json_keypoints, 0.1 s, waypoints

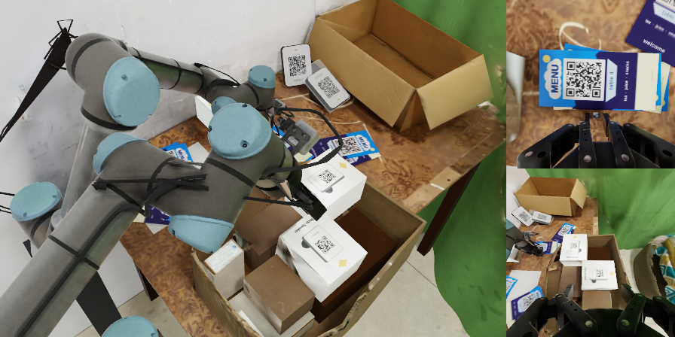R 379 -269 431, 47 2 -88, 2 -100 -1, 88. L 636 141 23, 0 0 -100, 8 -100 0, 26. Camera -18 -615 1126, 41 50 -76, 77 -63 0
{"right": {"points": [322.7, -272.0, 537.6, 377.3, -215.7, 432.1, 379.8, -323.2, 430.8]}, "left": {"points": [636.2, 140.4, 142.8, 637.8, 117.5, 22.7, 633.9, 163.8, 22.8]}}

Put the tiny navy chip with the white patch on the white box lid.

{"left": {"points": [636.9, 139.6, 134.1, 638.4, 116.9, 14.1, 634.6, 162.8, 14.2]}}
